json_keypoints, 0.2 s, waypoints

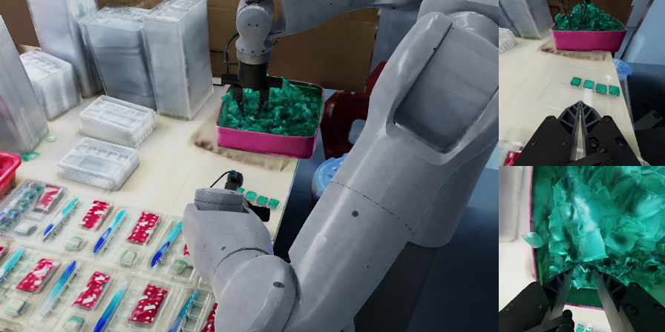R 437 -224 68, 0 0 -100, -92 -39 0, 30. L 326 37 20, 26 -72 -64, -94 -34 0, 0. Camera -28 677 759, 35 -68 -65, -88 -47 2
{"right": {"points": [436.8, -224.2, 187.9, 460.4, -214.2, 68.0, 414.0, -234.0, 67.9]}, "left": {"points": [294.8, 123.9, 96.8, 316.8, 33.9, 19.8, 335.6, 40.7, 19.9]}}

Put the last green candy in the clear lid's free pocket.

{"right": {"points": [436.9, -224.0, 180.7, 460.4, -214.1, 60.7, 413.8, -234.1, 60.6]}, "left": {"points": [294.5, 123.8, 96.8, 316.7, 33.9, 19.8, 335.6, 40.8, 19.9]}}
